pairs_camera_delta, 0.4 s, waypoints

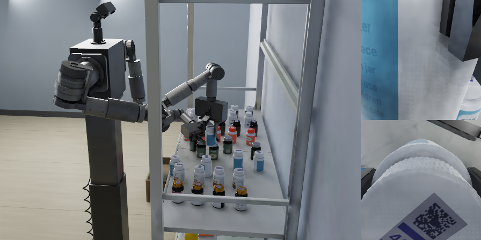R 139 57 1844, 0 94 34, -78 -22 59, 50. L 142 97 1856, 47 43 -77, -88 16 -45, 68. Camera 867, 0 -94 -34

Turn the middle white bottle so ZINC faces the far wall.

R: position x=+0 y=+0 z=+0 grip=-15 | L: position x=-76 y=-52 z=+87 rotation rx=-0.3 ry=+2.3 rz=+0.5 grip=+1
